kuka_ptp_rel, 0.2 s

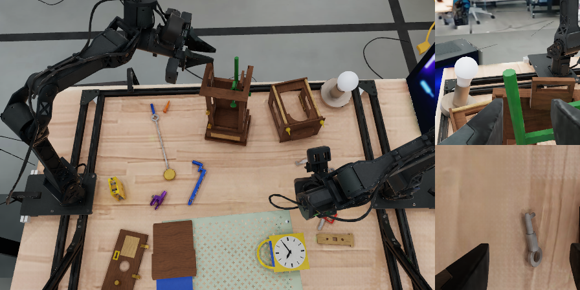R joints 19 80 44 -51 34 7, 21 -223 98, 51 22 -83, 83 11 54, 41. L joints 49 100 85 -6 57 17, 254 38 341, -18 -96 -20, -98 18 1, 25. Camera -287 1 1009, 41 3 -91, -1 -100 -4

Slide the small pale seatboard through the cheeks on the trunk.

R: PTP_REL {A1 3.07, A2 -1.30, A3 -0.53, A4 -3.46, A5 -4.61, A6 6.09}
R: GRIP(41.6)
L: GRIP(25.1)
